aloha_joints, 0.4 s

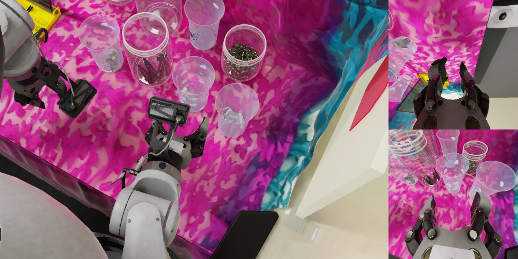R joints -101 -87 57 -107 -99 19 25, 394 -17 112, 88 21 -43, 23 -97 -1, 87. L joints 12 -28 9 -117 37 -34 -64, 300 250 115, 0 0 -100, -100 9 0, 28. Camera 136 -182 946, 28 15 -95, 48 -88 0
[0.209, -0.487, 0.152, -2.036, 0.640, -0.598, -1.118, 0.23, -1.760, -1.526, 1.002, -1.872, -1.721, 0.330, 0.436, 0.72]

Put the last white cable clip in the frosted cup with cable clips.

done
